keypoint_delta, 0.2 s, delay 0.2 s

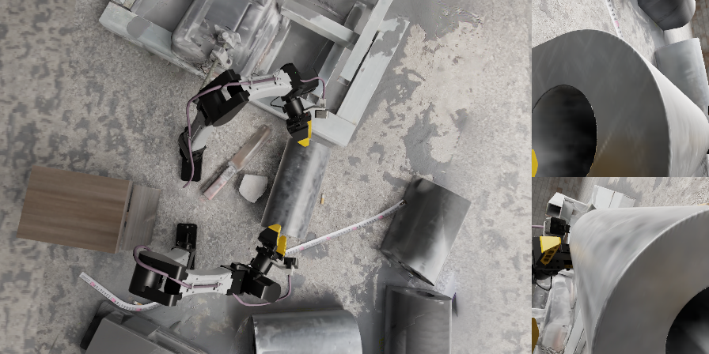R 45 1046 -79, 52 25 82, 22 89 -41, 94. L 135 1054 231, 40 34 -85, -20 -88 -44, 94. Camera 1188, 0 100 10, 100 0 0

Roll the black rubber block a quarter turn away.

R509511533511504497497507496 L504509464491485502500481483
